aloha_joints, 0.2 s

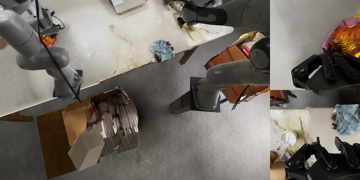R joints 16 -17 13 -151 4 134 -1, 353 -275 193, -1 0 -100, -44 90 0, 46. L joints 9 7 12 -164 -13 170 15, 322 621 20, 0 0 -100, -30 95 0, 9. Camera -304 -10 1147, 22 1 -98, 8 -100 0
[0.160, 0.118, 0.208, -2.854, -0.230, 2.975, 0.258, 0.11, 0.285, -0.300, 0.228, -2.639, 0.072, 2.344, -0.025, 0.52]

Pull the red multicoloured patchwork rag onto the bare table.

[0.174, 0.120, 0.198, -2.858, -0.254, 2.973, 0.284, 0.00, 0.285, -0.300, 0.228, -2.639, 0.072, 2.344, -0.025, 0.52]
